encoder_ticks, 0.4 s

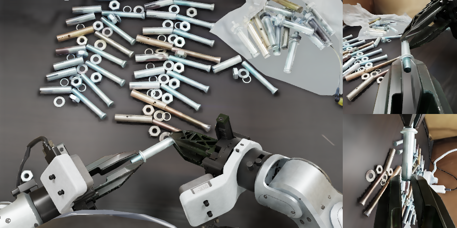R joints -24 -30 17 -7 -40 -30 43, 267 -12 90, 37 79 -48, 49 28 83, 10. L joints 0 45 -24 -18 -28 -8 -23, 233 44 96, 58 -80 -14, -81 -59 0, 8. Camera 85 -19 759, 31 3 -95, 9 -100 0
1773,1711,2245,1971,1591,1712,2534,10,2050,2557,1775,1843,1724,1958,1788,8

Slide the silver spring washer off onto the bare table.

1773,1711,2243,1972,1590,1714,2531,0,2044,2558,1775,1840,1717,1969,1790,4
